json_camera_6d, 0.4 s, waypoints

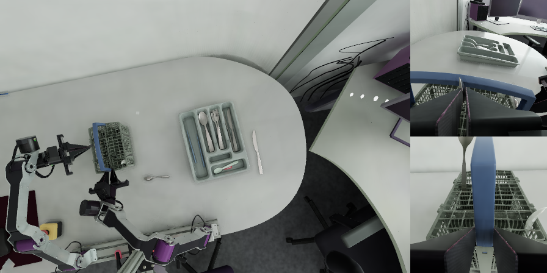R -426 153 948, -20 -79 58, 97 -23 3, 19. L -486 47 865, 86 -24 46, 35 92 -17, 0. Camera 1094, 0 -10 -99
{"right": {"position": [-0.426, 0.153, 0.948], "rotation": [-0.113, -0.574, -0.811, 0.973, -0.229, 0.027], "gripper": 0.019}, "left": {"position": [-0.486, 0.047, 0.865], "rotation": [0.378, -0.307, -0.873, 0.350, 0.921, -0.173], "gripper": 0.000}}

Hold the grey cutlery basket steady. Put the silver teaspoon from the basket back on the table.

{"right": {"position": [-0.427, 0.155, 0.949], "rotation": [-0.108, -0.571, -0.814, 0.973, -0.227, 0.030], "gripper": 0.000}, "left": {"position": [-0.490, 0.043, 0.842], "rotation": [0.364, -0.303, -0.881, 0.359, 0.918, -0.168], "gripper": 0.000}}
